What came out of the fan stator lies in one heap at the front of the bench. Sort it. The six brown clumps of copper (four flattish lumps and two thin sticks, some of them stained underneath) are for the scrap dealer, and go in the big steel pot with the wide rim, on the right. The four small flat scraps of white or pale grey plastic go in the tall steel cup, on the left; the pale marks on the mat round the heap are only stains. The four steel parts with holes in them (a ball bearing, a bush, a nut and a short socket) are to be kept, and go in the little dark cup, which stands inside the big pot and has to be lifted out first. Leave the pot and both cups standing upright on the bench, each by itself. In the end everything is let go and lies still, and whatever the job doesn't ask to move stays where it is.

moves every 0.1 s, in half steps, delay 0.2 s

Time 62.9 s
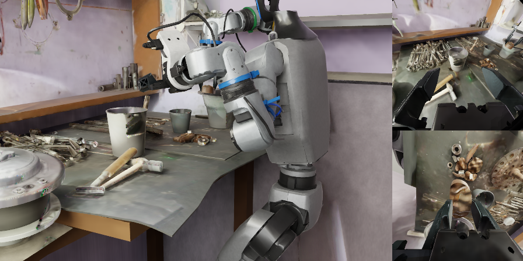C512 R506534551492600495401493515032e553480567 L478520467447528580582493557081e526538432

R508486519501502504490
R514472537501502509490
R528474571499502506490
R538488588
R545496610495498496490
R548498613494498495490
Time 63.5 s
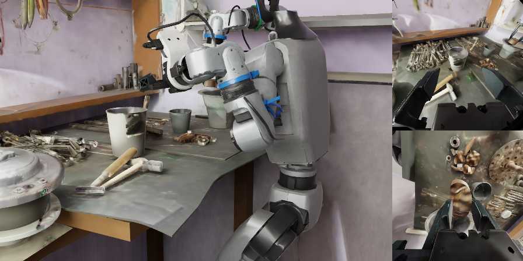C512 R509529561487599494402488517032e560481569 L478520467447528580582493557081e526538432

R545502605494498495490
R539504594494498495490
R529528563492498496490
R521550537491498494490
R510576508490498492490
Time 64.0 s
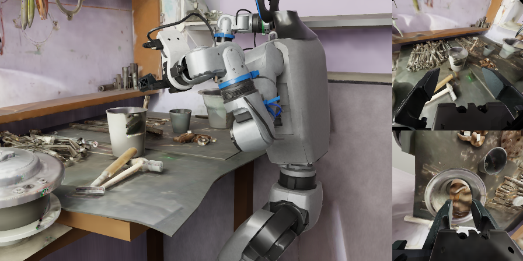C512 R518530584490599490402491517032e566486572 L478520467447528580582493557081e526538432

R505588497488498494490
R504594492488500494490
R504596492488498494490
R503580493491500494490
R505566497491500494490
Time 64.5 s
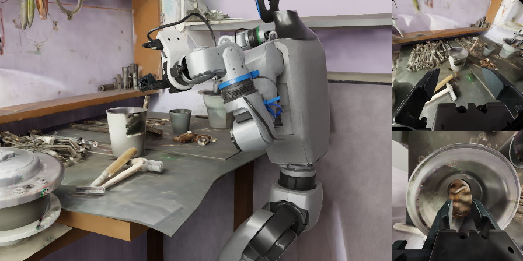C512 R519549583495598482401498515032e563492573 L478520467447528580582493557081e526538432

R504536499495502496490
R506516501
R504504499499502498514
R506504498499502498512
R506504498499502498510
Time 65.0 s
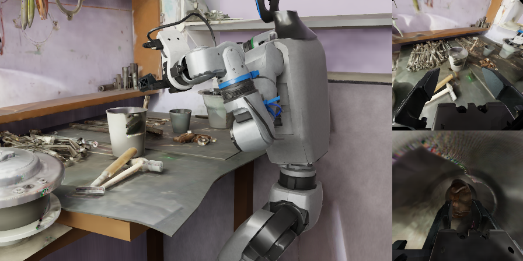C512 R519557583497598479401500515032e560497574 L478520467447528580582493557081e526538432

R506502498
R504502499
hold
hold
hold
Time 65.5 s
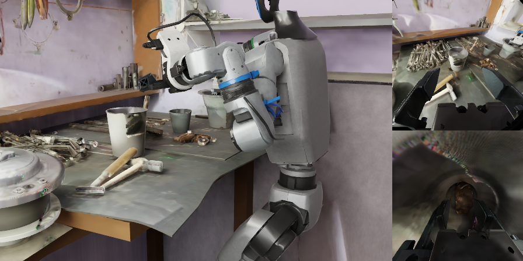C512 R520558583498598479401501515042e560497574 L478520467447528580582493557081e526538432

hold
hold
R500470503503500505500
R499440506507502507500
R498404504512500511500
R497386502515500514500
